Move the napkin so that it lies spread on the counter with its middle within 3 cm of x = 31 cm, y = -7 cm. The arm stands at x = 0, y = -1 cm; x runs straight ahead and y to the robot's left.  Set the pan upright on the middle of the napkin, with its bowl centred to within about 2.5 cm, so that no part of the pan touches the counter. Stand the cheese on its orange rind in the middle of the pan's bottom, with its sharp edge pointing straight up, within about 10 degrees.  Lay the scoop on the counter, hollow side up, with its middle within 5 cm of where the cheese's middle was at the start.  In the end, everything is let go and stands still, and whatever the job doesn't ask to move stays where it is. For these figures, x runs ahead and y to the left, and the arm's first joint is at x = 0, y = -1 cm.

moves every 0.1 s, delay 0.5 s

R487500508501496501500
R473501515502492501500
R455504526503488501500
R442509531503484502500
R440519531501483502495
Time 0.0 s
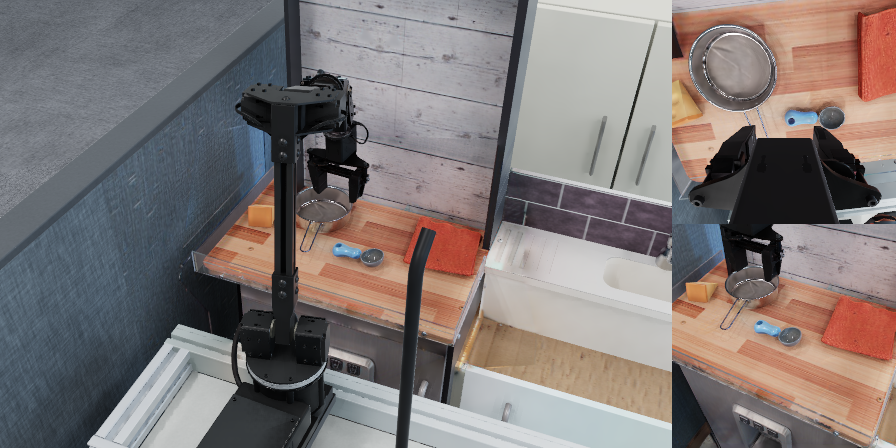C539 R502672478501600495413504550051

R443527528500484501495
R458529519499489500500
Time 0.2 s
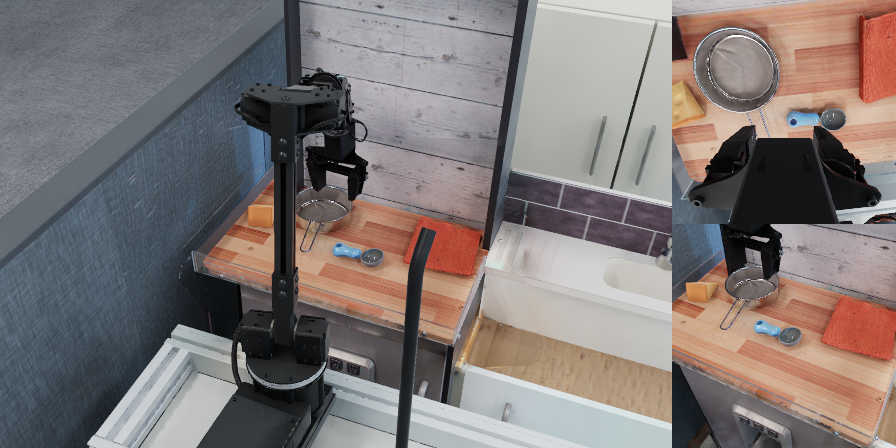C539 R501671480502600497412503548051

R472527510498494500500
R487517504
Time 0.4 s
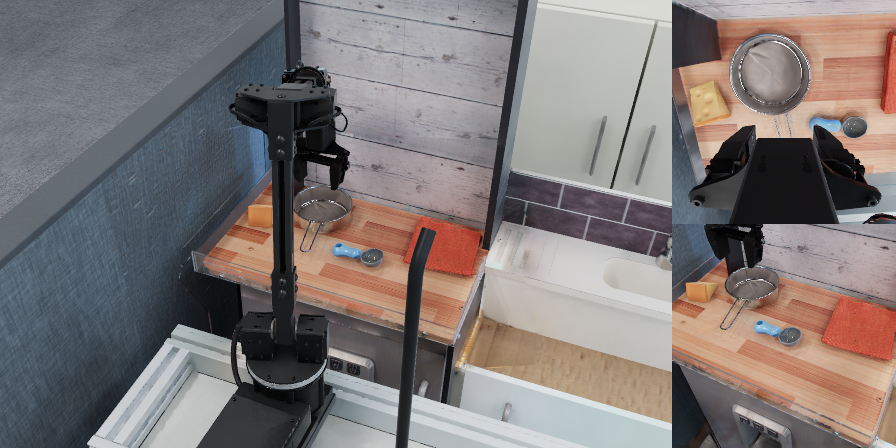C539 R492671486501600500409501541051

R495508501
R498503501
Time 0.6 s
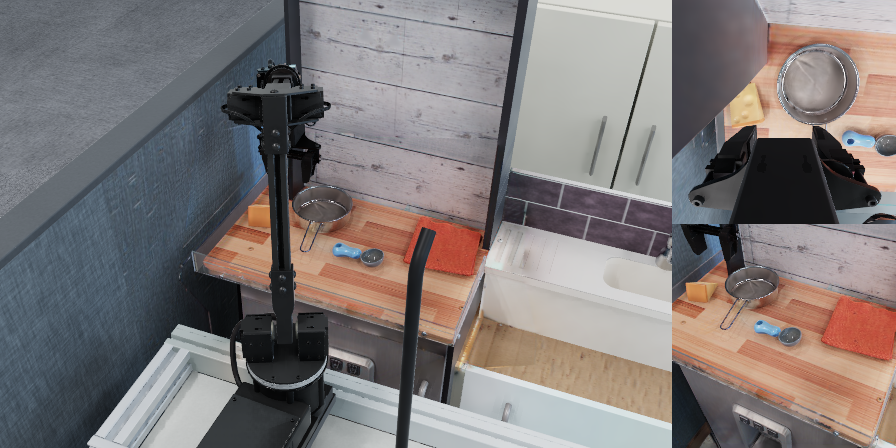C539 R481674492500600502405499531048

R498502501
R498502500
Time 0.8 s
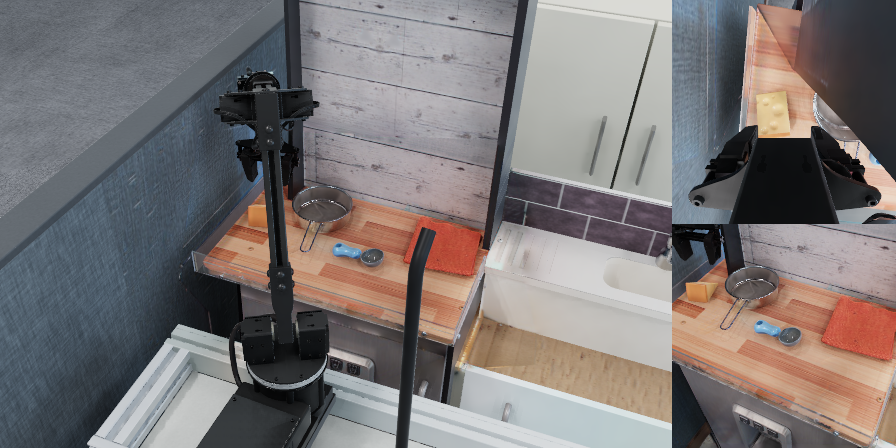C539 R474679496500600502403499524046

R498502500
hold
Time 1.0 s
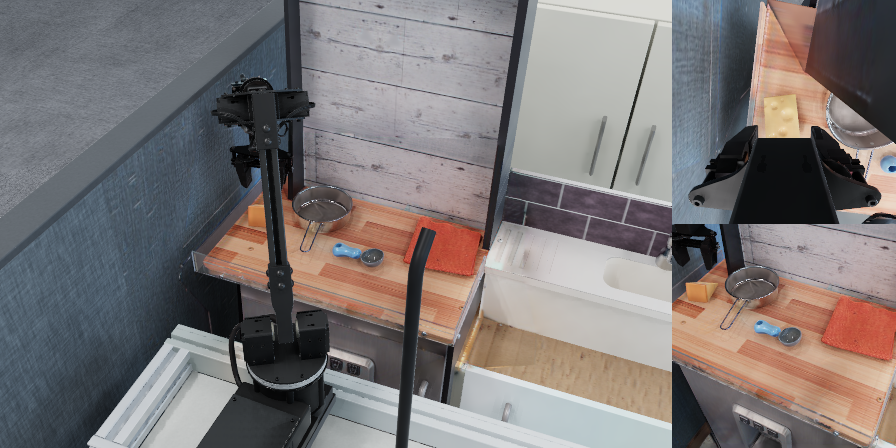C539 R472682497500600500403500523046

hold
hold
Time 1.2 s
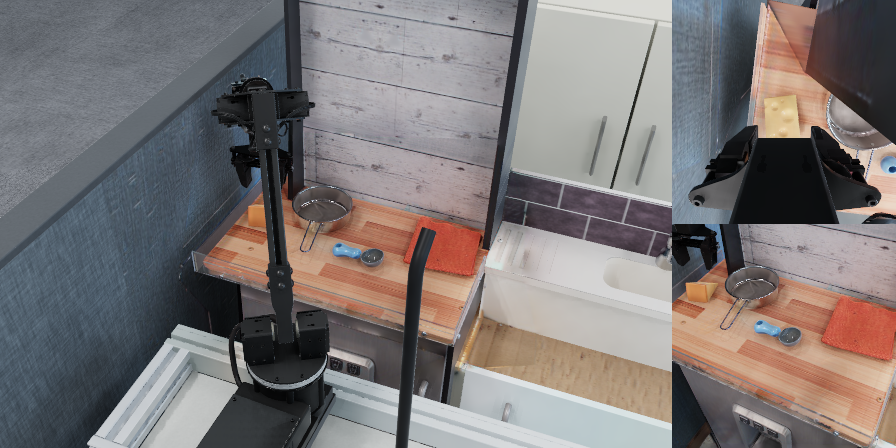C539 R472681497500600501403500523046

hold
R500508499501502500500
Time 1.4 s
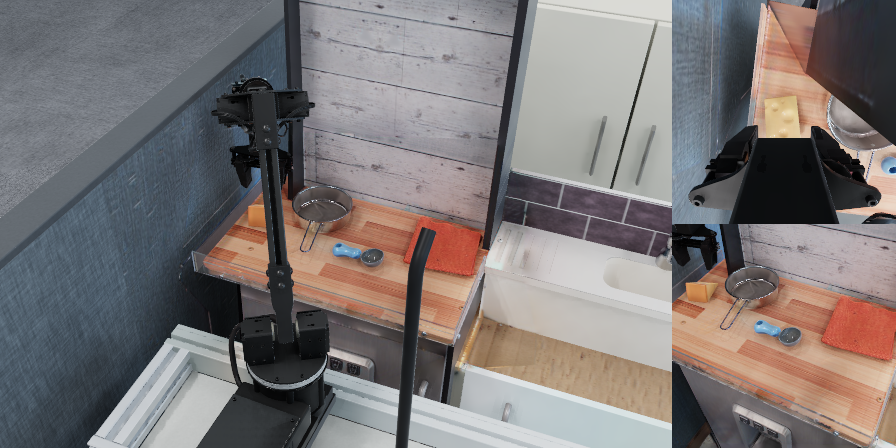C539 R472682497500600501403500523046

R501516497501503500500
R501520495499502500500
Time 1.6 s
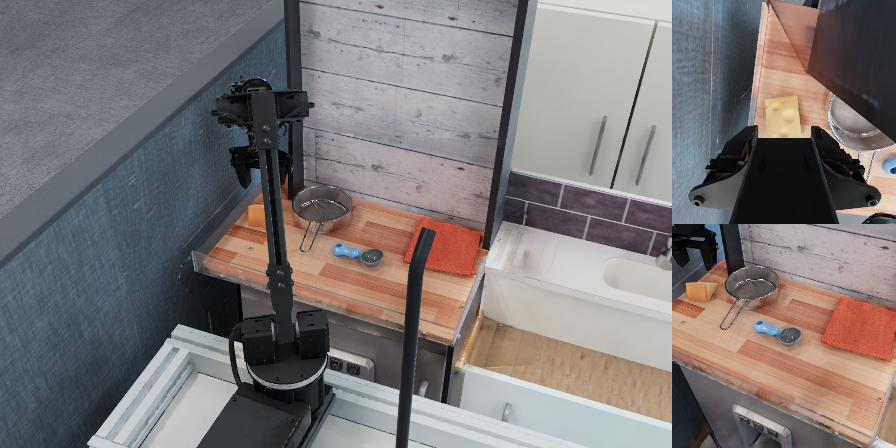C539 R472682497500600500403500523046

R502522494498502500500
R501514496
R501511496
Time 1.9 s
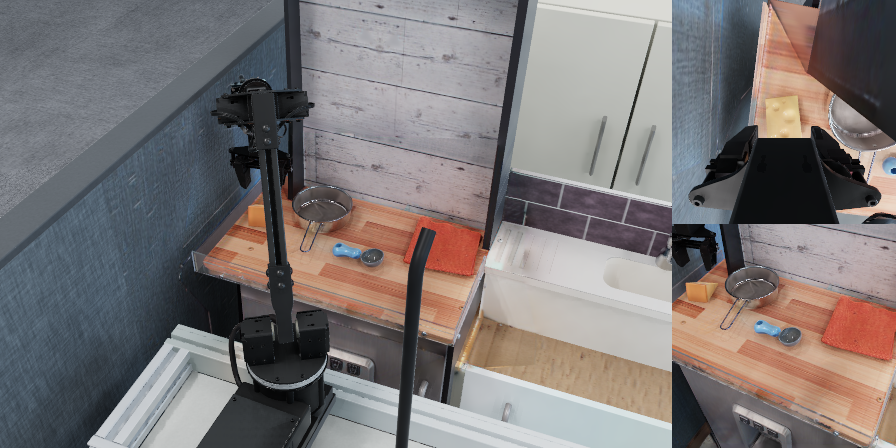C539 R471682497500600502403499524046

R502511497
R505508498498499499500
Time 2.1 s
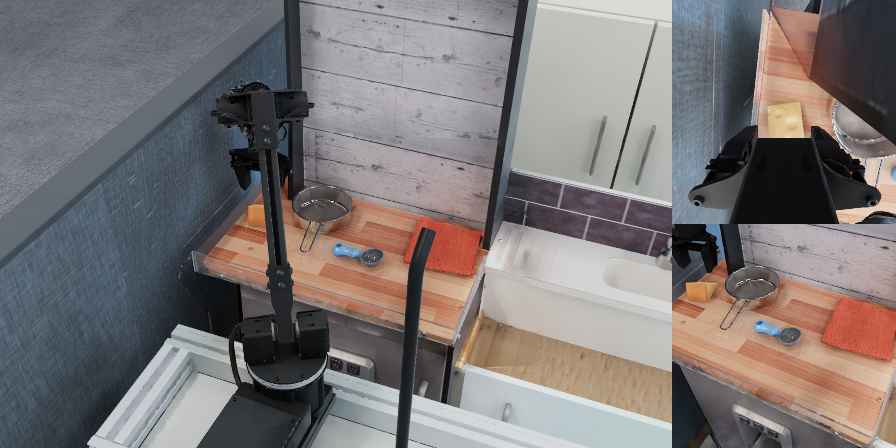C539 R471685498499600504403498526046

R508505500498497499500
R507502501
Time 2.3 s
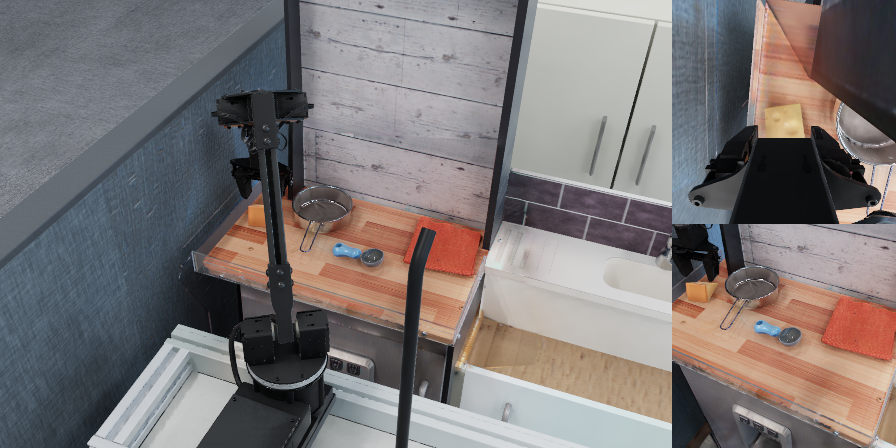C539 R471688497499600503404498527046

R507502500499498500495
R507502501499497500495
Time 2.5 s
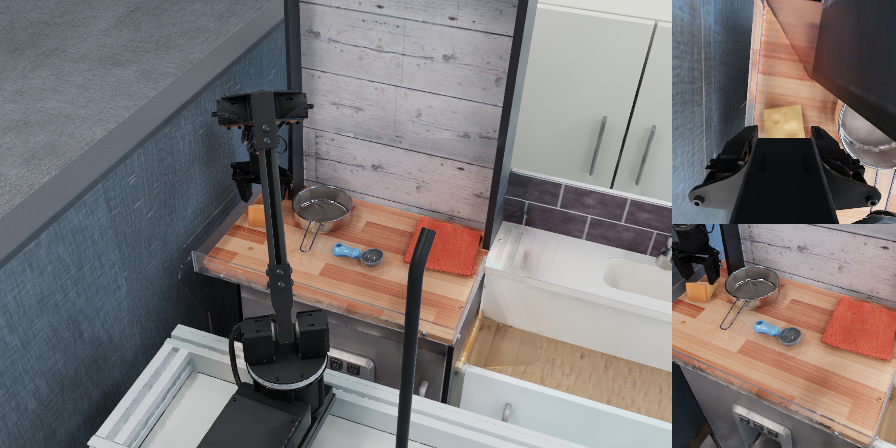C539 R471690497499600503404498527046

R506505501
R506508500
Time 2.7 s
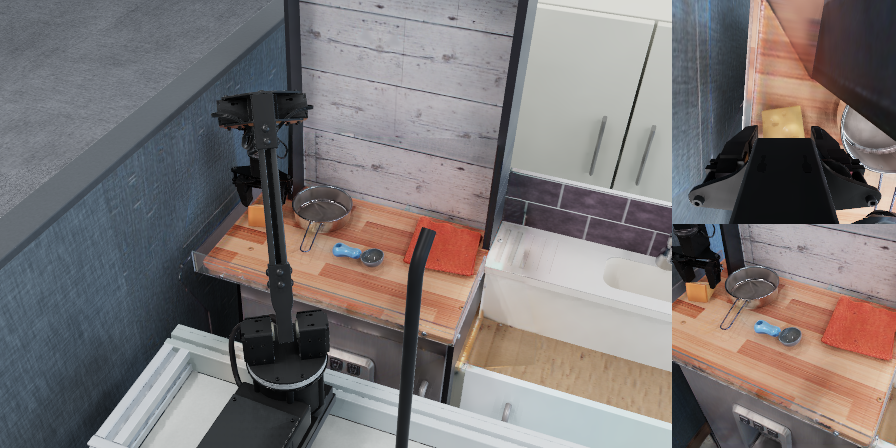C539 R471692497499600503403499526046

R505505499
R505505499
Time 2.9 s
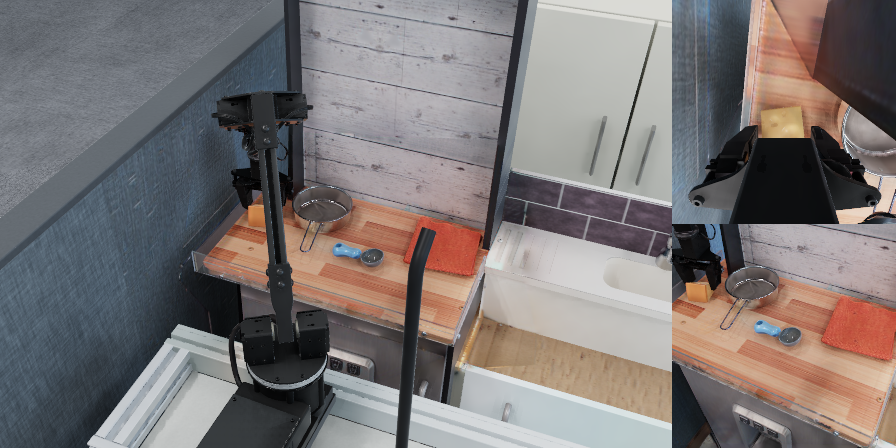C539 R471692497499600502403499524045

R504504500
R504503500500500500460
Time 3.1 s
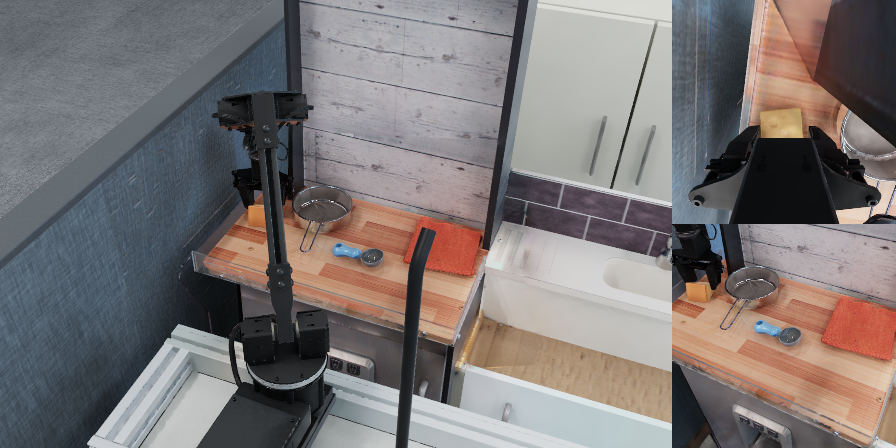C539 R472693497499600502402499521042

R505502499500500500460
R504501499500500500464
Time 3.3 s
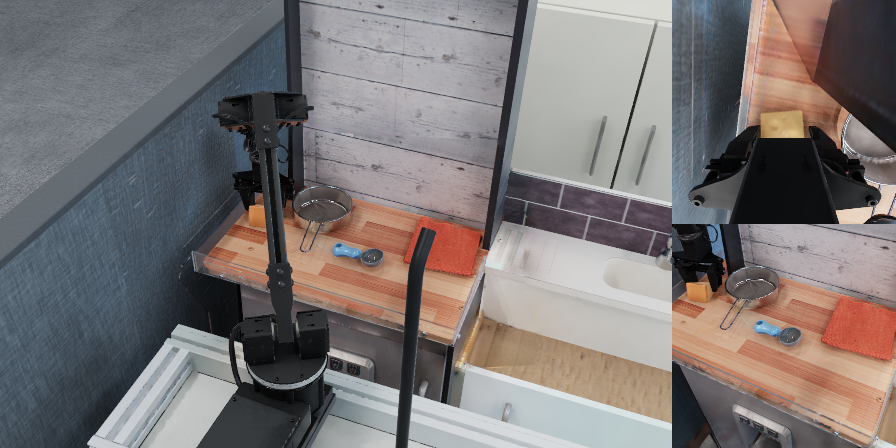C539 R472694497499600501402499521042

R504501500500500500464
R504501500500501500464
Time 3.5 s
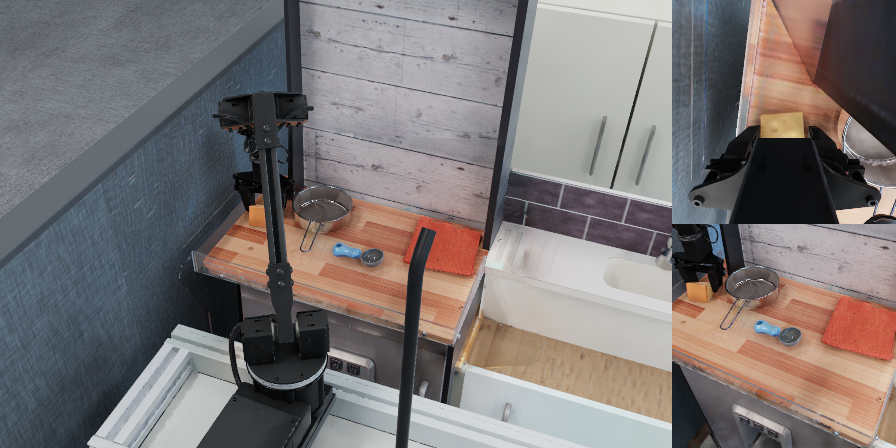C539 R472694497499600502402499521042

R504500500
R503501500
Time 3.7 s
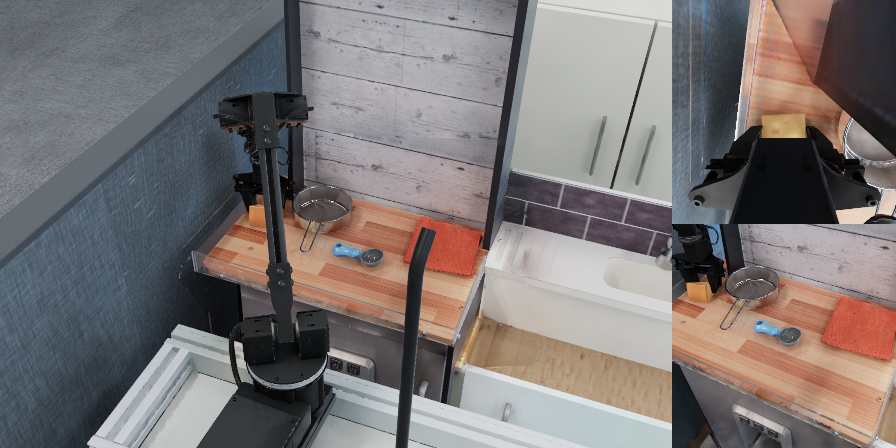C539 R472695497499600502402499521037

R502500500
hold
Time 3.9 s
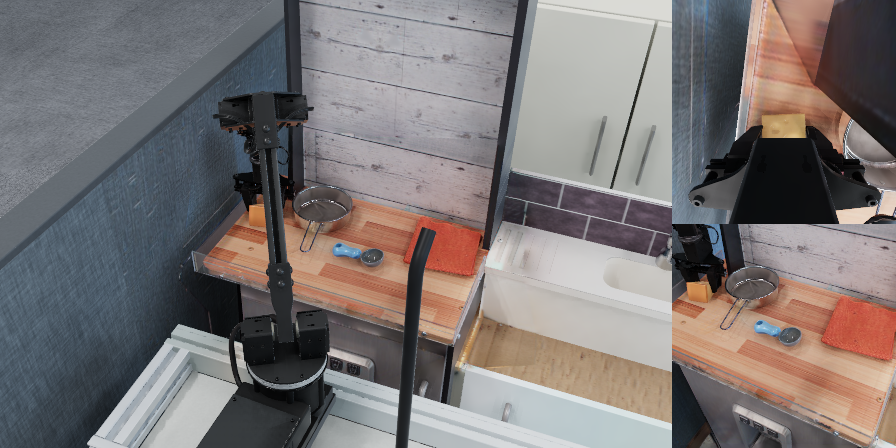C539 R472695497499600502402499521036

hold
hold
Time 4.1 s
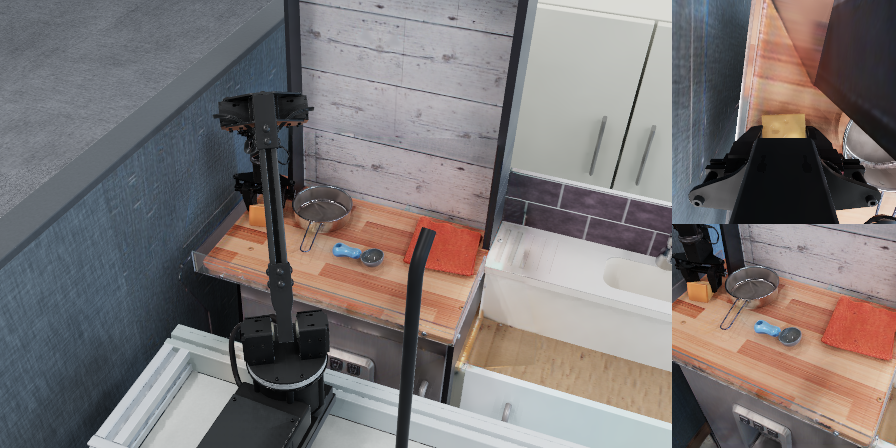C539 R472695497499600502402499521036

R499489497505497499490
R497477494511495498490
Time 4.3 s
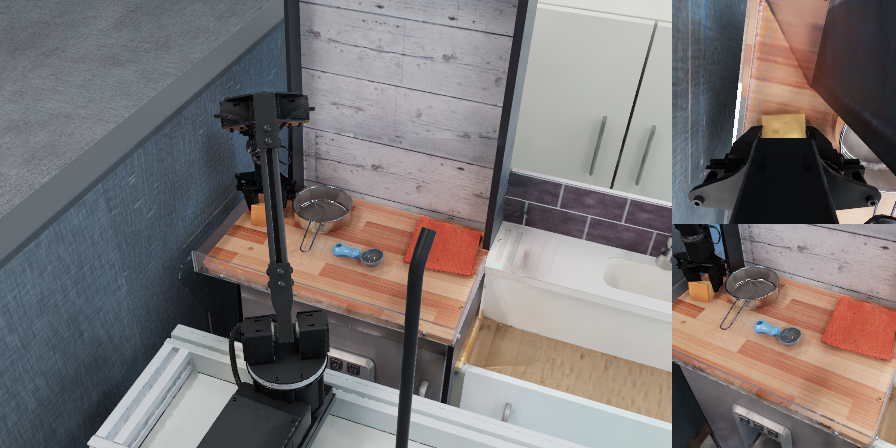C539 R473695498499600503402499522036

R500468490513490497490
R501458494515486497490
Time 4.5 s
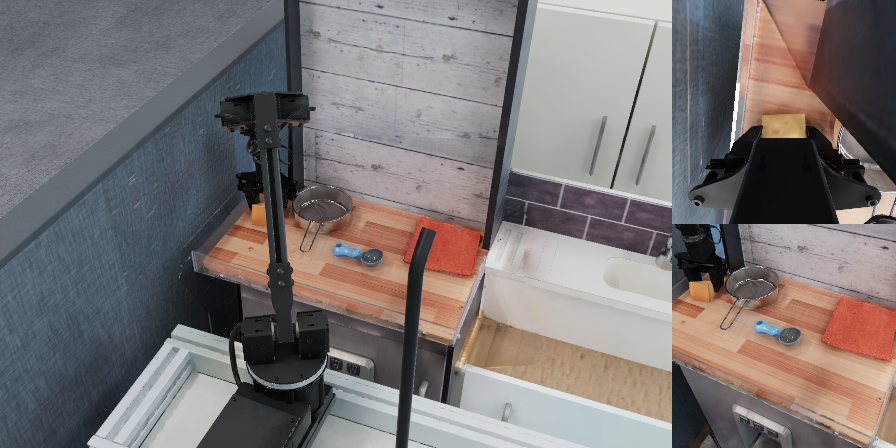C539 R473695498499600503403499522036

R508467498509484498490
R516479501503484499490
R518490503509492500490
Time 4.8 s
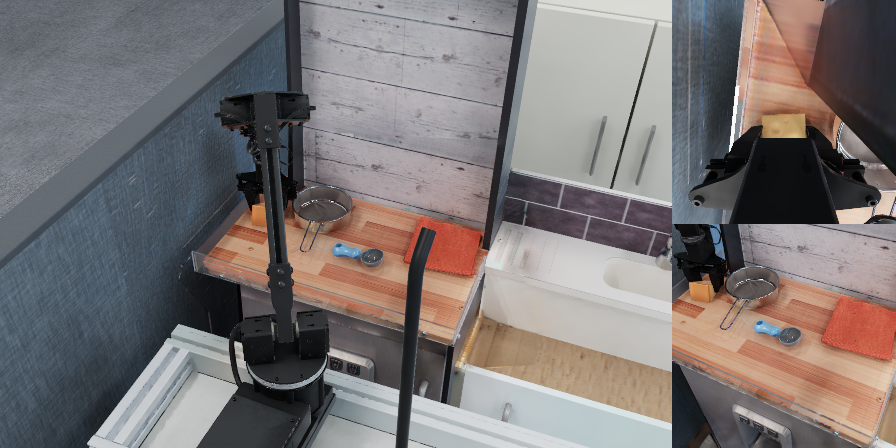C539 R474694497500600506402498521036

R521494504516500500490
R518495502522503501490
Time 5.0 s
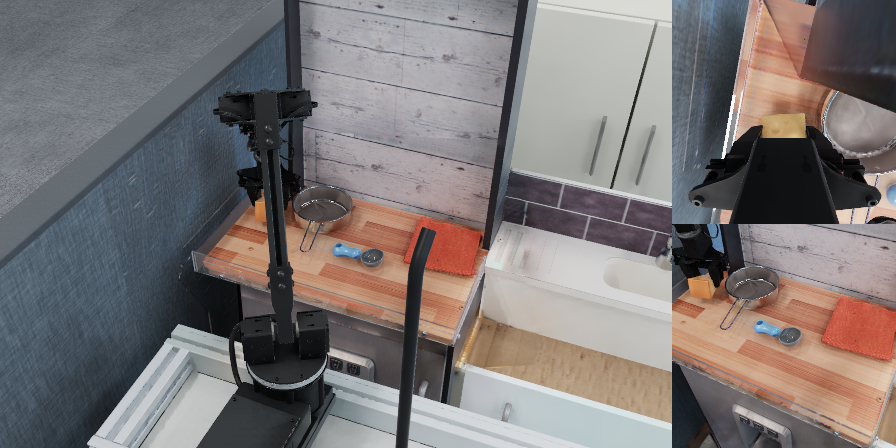C539 R475688495501599515401499514036

R516496502525504501490
R516497501525504501490
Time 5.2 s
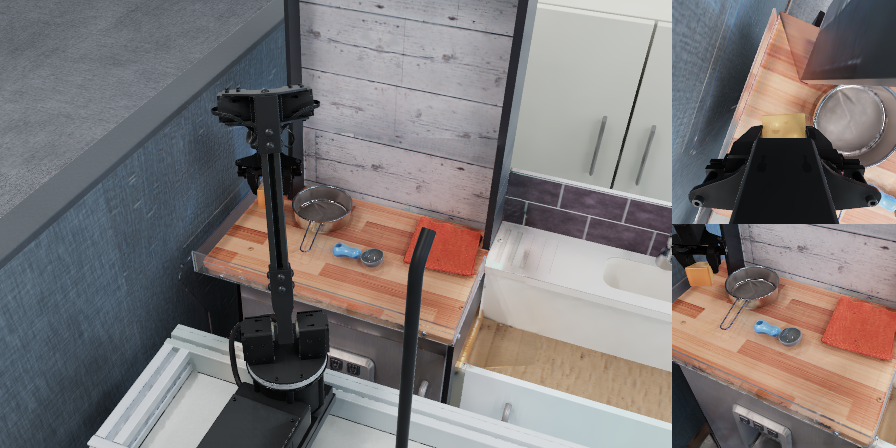C539 R476682495500598521400501499036

R515497501526504500490
R515497501526505500490
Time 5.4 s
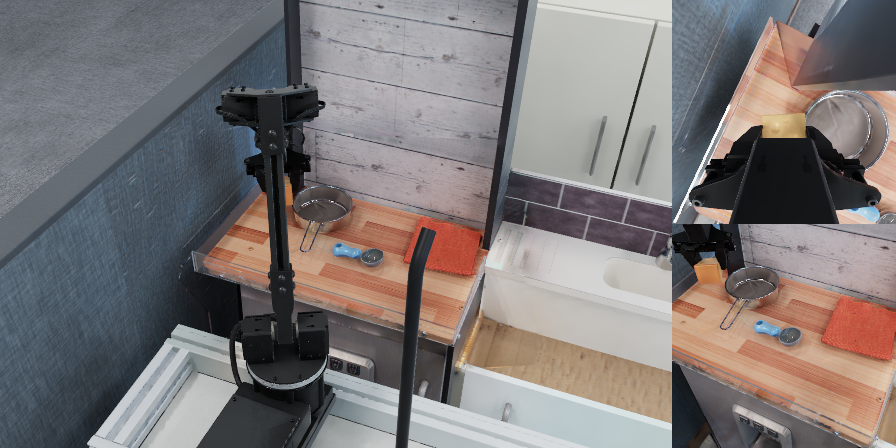C539 R480681496500596529400501495036

R514498500524504500490
R514500500524504500490
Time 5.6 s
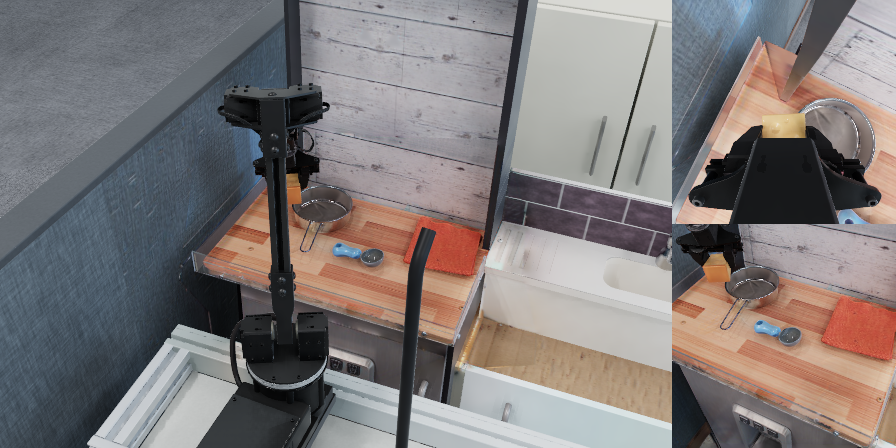C539 R483680497500589545400501497036

R514501500525503499490
R513506499521503499490
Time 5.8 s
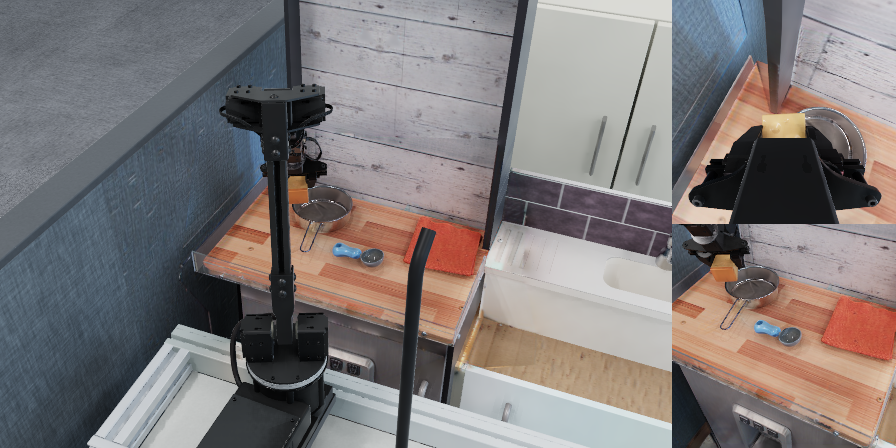C539 R486680497500578562400501500036

R511507499519503499490
R509506499514502500490
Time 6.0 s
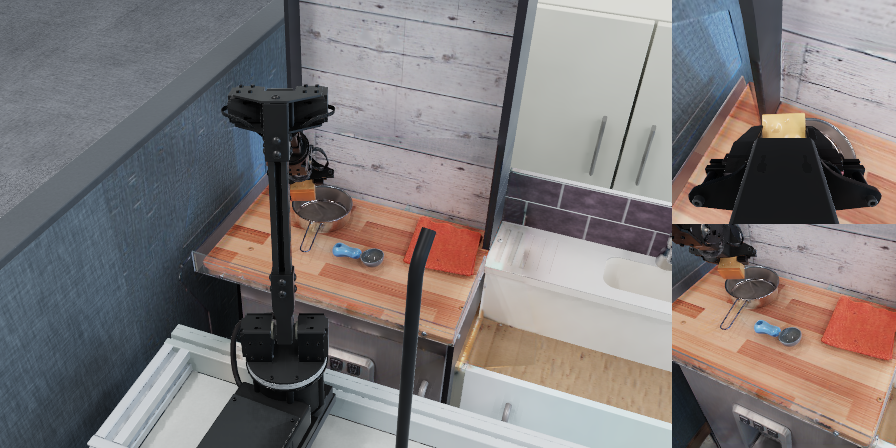C539 R489678498502564577400500503036

R506508498508501500490
R503505499504501500490
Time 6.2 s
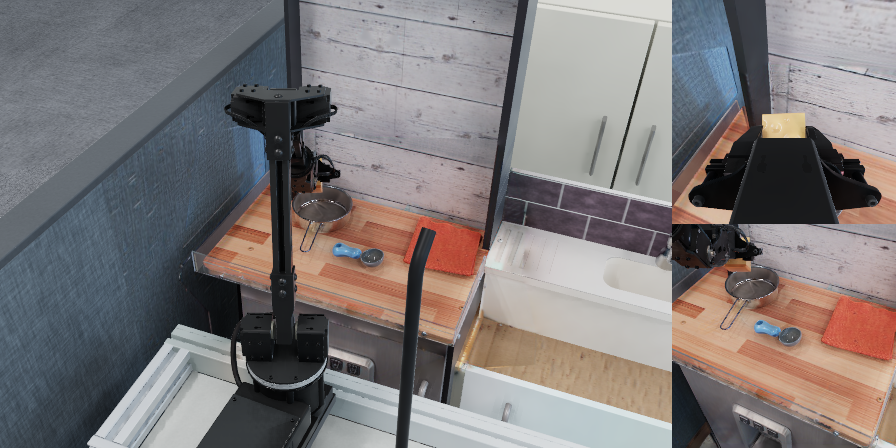C539 R492676499505546589400500505036

R500503500
hold
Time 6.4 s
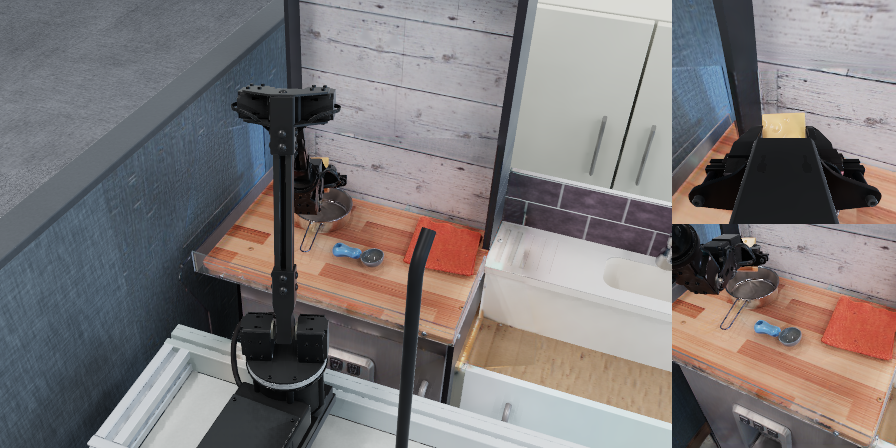C539 R494676499507530595400500508036

hold
hold
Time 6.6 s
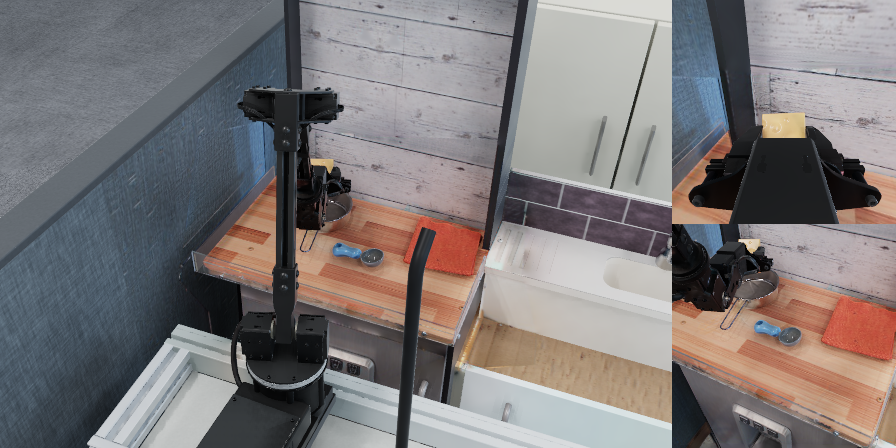C539 R496677499509521597400500509036

R498506501
R497511502
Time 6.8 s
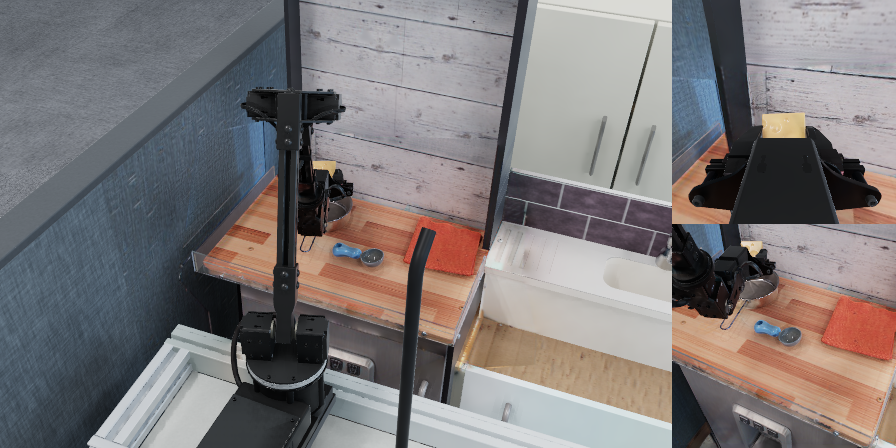C539 R496678499509519598400500510036

R497514502
R498512502
R499506502
R498504502
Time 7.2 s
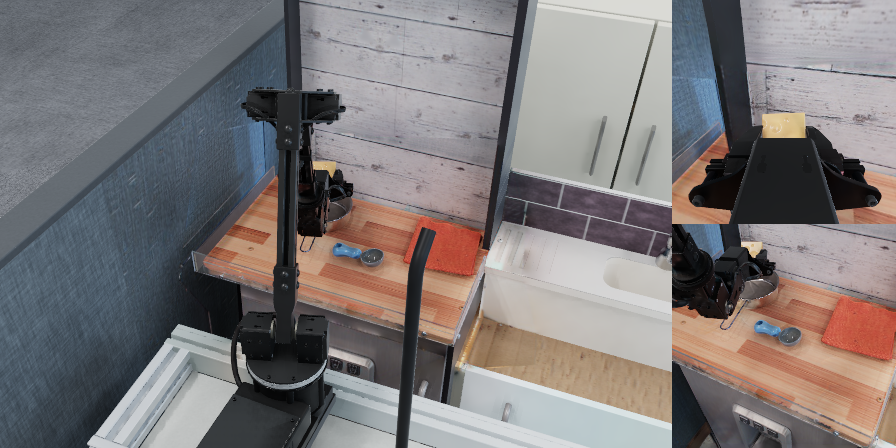C539 R496678499509519598400500510036

R498505502
R498507502
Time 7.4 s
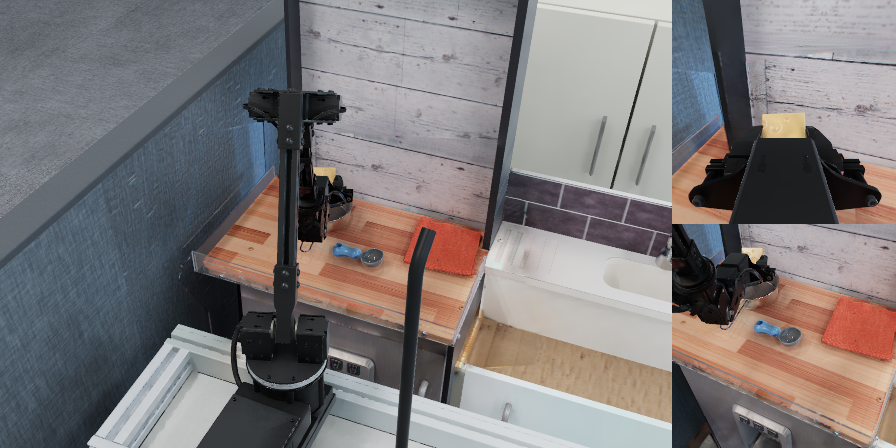C539 R496681498510520598400500510036

R497508502
R497505502
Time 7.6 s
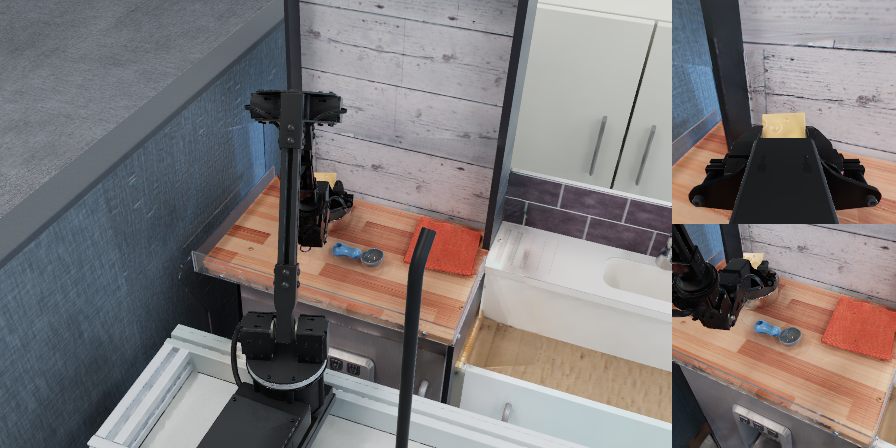C539 R497683498510521597401500510036

R497502502500499500514
R497500502500499500511
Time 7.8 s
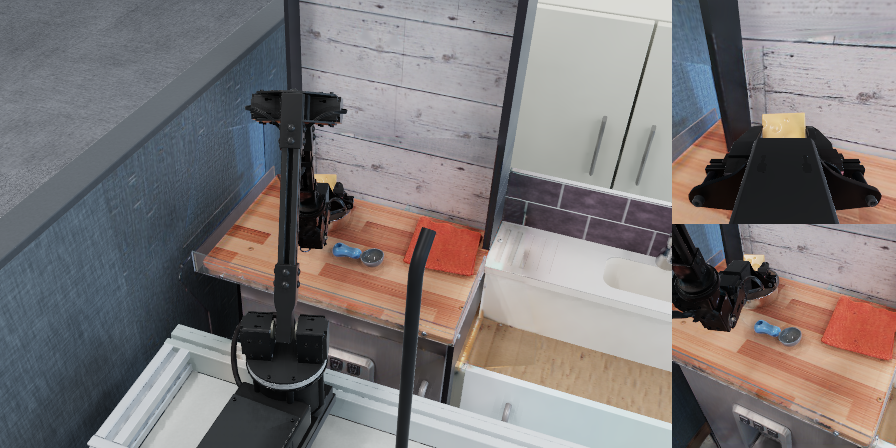C539 R497684498510520597401499510036

R498501502500499500509
R498501502
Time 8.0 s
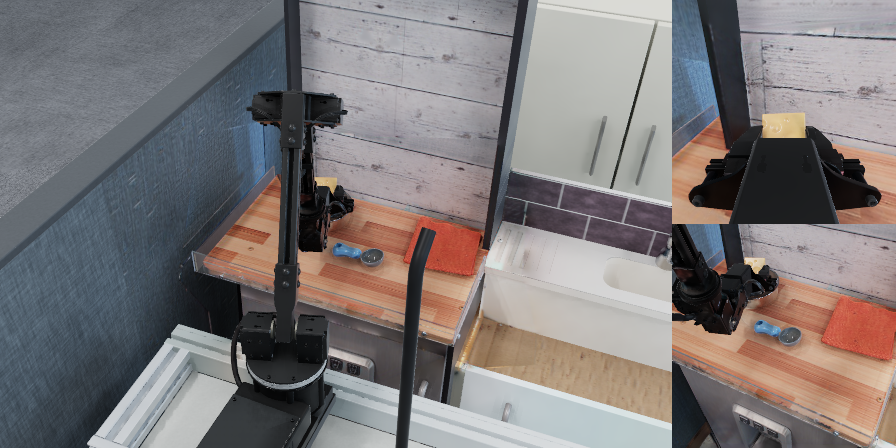C539 R497686498510520597401499511036

R498500502
R498500501
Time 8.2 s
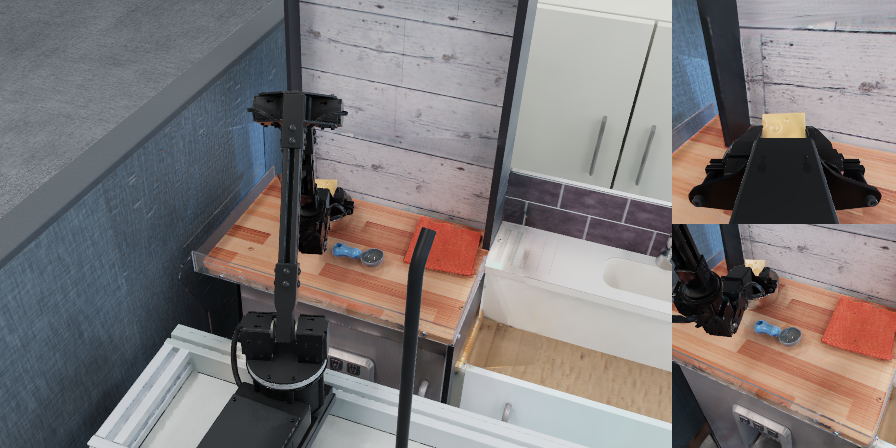C539 R497686498510520597401499511036

R498499501
hold
